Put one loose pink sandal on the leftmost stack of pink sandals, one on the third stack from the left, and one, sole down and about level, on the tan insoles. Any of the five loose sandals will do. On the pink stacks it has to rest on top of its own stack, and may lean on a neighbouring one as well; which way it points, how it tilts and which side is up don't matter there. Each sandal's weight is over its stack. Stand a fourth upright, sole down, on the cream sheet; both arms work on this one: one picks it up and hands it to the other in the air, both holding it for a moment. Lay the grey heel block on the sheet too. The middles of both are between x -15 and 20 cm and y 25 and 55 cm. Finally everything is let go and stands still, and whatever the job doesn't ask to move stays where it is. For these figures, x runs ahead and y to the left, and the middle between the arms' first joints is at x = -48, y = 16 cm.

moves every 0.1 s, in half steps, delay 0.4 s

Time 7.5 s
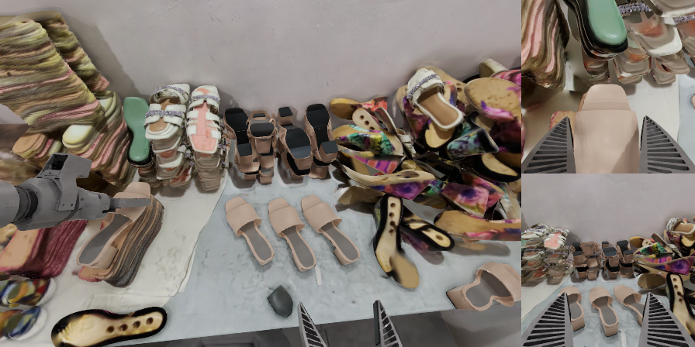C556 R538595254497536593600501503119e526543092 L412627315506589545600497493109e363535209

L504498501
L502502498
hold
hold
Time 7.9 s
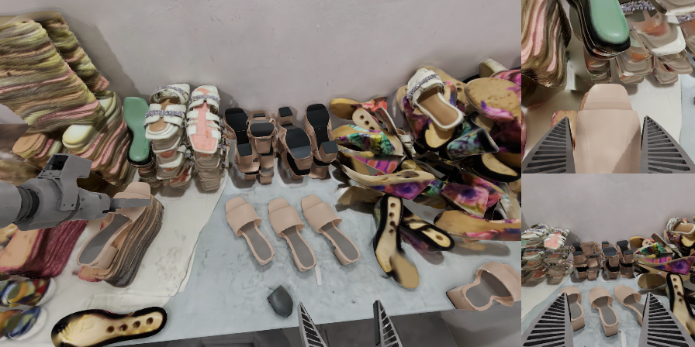C556 R538595254497536593600501503119e526543092 L411628315505589545600497493110e363534210

hold
hold
R509510508498496500466 L499488494
R520520516496494499466 L500476490
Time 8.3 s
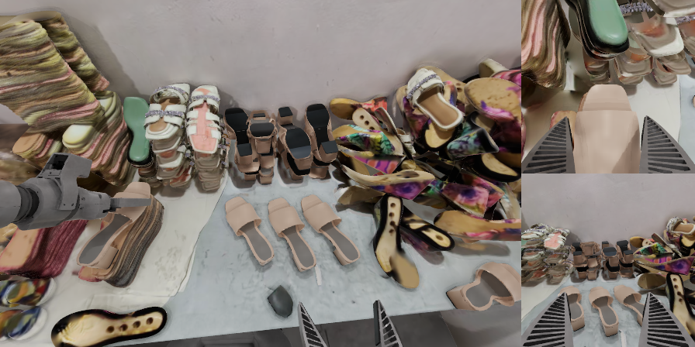C556 R538595254497536593600501503119e526543092 L412627315506589545600497493110e363534210

R538544537492486499487 L491448480
R556564554490480496500 L489426470502502502500
R569572571489476496500 L494414462503512505500e469438468
R574578580487474496500 L502410456505520505500e468428464
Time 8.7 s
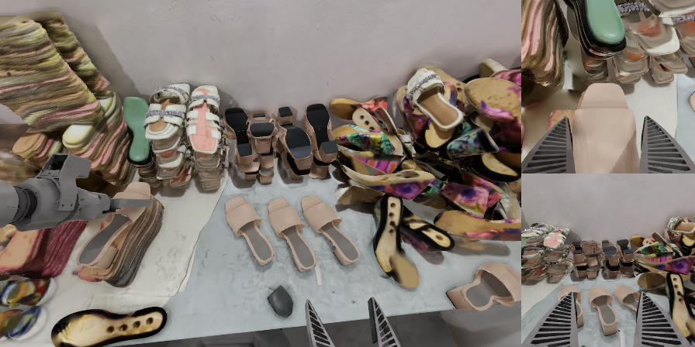C556 R540596254496538593600501504090e528547094 L413626314507589545600496493110e362533209

R577578584487472496500 L506406463510526504500
R581578583487472496500 L513420462509530506500
R577568574489476494500 L509452471505522505500
R567554568491480494500 L505474483504512503500
